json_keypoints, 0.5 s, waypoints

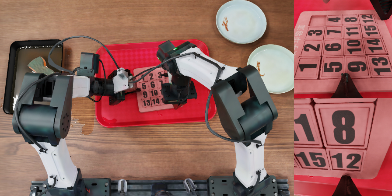R 265 -63 28, -32 3 -95, 9 -99 -7, 0. L 321 67 27, 8 -86 -51, -100 -9 0, 0. Camera 14 28 918, 30 0 -95, -2 -100 -1
{"right": {"points": [303.0, -67.1, 141.8, 264.1, -53.1, 28.8, 266.0, -73.0, 27.4]}, "left": {"points": [312.3, 169.9, 88.0, 311.5, 66.2, 26.7, 331.4, 68.0, 26.7]}}

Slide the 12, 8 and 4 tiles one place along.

{"right": {"points": [321.3, -61.2, 145.5, 306.8, -48.5, 26.6, 309.0, -68.4, 25.9]}, "left": {"points": [308.6, 172.8, 79.7, 308.2, 73.5, 11.6, 328.1, 75.8, 11.2]}}
